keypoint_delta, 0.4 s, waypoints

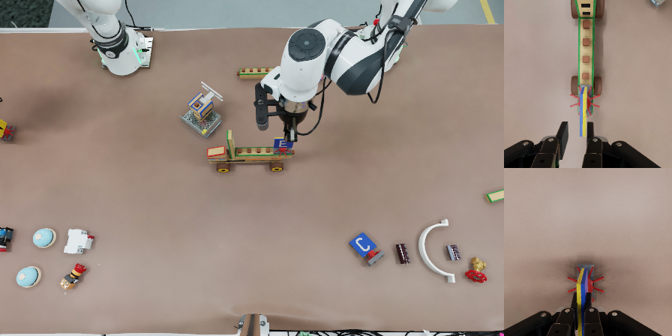R -966 956 535, 0 100 0, -100 0 5, 9. L 90 796 406, -1 100 -1, -2 1 100, 24. Camera 1038, -2 94 35, 100 2 0

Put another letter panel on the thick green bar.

R501373502490500501507500500 L621469504501499498500500507
